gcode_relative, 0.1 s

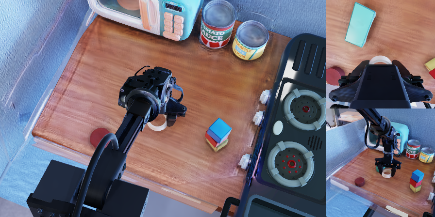R 323 31 50, 0 0 -100, 27 -96 0, 41. Camera 87 -78 781, 33 13 -94, 38 -92 0

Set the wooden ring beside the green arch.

G91 G1 X1.4 Y-0.1 Z-2.2 A0.0 B-0.4 C0.0 S0.0
